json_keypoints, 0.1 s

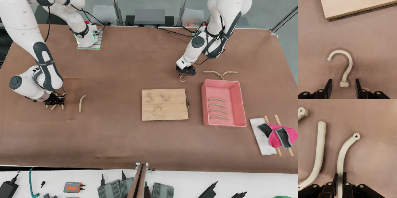R 576 -619 15, 0 0 -100, -32 95 0, 12. L 316 295 22, 0 0 -100, -19 -98 0, 47. Camera 839 27 932, -32 0 -95, -1 100 0
{"right": {"points": [575.6, -618.1, 135.3, 581.1, -633.6, 15.4, 570.8, -603.5, 15.2]}, "left": {"points": [315.4, 295.1, 141.7, 309.1, 262.3, 21.7, 321.9, 328.2, 21.8]}}

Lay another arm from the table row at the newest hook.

{"right": {"points": [575.2, -617.6, 142.3, 578.9, -627.7, 22.4, 572.3, -608.6, 22.3]}, "left": {"points": [315.8, 295.9, 150.4, 309.4, 263.0, 30.4, 322.4, 328.9, 30.4]}}
